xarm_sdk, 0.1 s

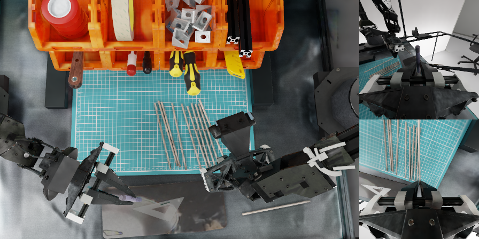R -127 -138 53, 25 11 -96, 33 -94 -3, 3. L -197 75 143, -44 -88 -18, -89 45 0, 7. Camera -167 8 791, 19 -5 -98, -3 -100 5
right.set_servo_cartesian([-126.7, -137.9, 53.4, -178.5, -15.6, 18.7])
right.set_gripper_position(49)
left.set_servo_cartesian([-196.8, 74.8, 142.6, 179.9, -79.8, -116.4])
left.set_gripper_position(109)

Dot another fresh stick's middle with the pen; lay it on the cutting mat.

right.set_servo_cartesian([-119.3, -147.8, 41.0, -179.7, -15.9, 14.8])
right.set_gripper_position(0)
left.set_servo_cartesian([-196.8, 74.8, 142.4, 179.8, -79.7, -116.3])
left.set_gripper_position(0)
